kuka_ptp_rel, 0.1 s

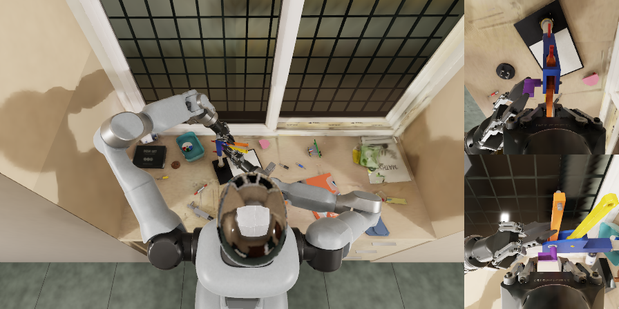R joints -24 47 -54 114 142 24 -11, 482 86 288, 69 72 0, 0 1 -100, 33. L joints 124 62 -64 -84 102 -3 -52, 512 42 282, -7 -51 -86, 99 -15 1, 11. Camera -151 26 1309, 50 2 -86, 0 -100 -2

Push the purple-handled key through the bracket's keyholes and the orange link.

R: PTP_REL {A1 0.02, A2 -0.02, A3 0.04, A4 -0.06, A5 0.05, A6 -0.11, A7 -0.03}
R: GRIP(0.0)
L: GRIP(0.0)
